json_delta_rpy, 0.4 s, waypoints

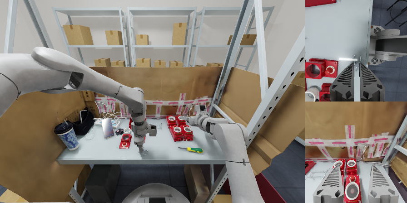R 500 -249 146, 87 0 -50, 0 -100 0, 119. L 314 95 15, 0 0 -100, -100 -5 0, 20. Base. Camera -118 26 618, 88 0 -48, 0 -100 0

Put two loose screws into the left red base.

{"right": {"position": {"x": 0.0, "y": 0.0, "z": 0.2}, "rotation": {"roll": -0.1, "pitch": -0.1, "yaw": 0.0}}, "left": {"position": {"x": 0.6, "y": 0.5, "z": 13.2}, "rotation": {"roll": 0.0, "pitch": -0.1, "yaw": -0.1}, "grip": 0.14}, "base": {"forward": 0.0, "left": 0.1, "turn_left": 0.0}}
